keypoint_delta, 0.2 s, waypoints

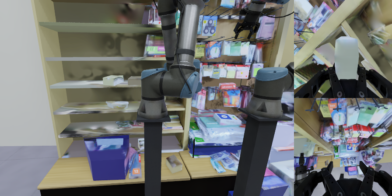R 663 -138 1100, -2 88 48, 100 0 2, 88. L 236 125 1171, -18 -10 98, -64 77 -4, 63. Camera 887, 0 25 97, 100 0 0

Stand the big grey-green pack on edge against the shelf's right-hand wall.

L513497480524460501484532499
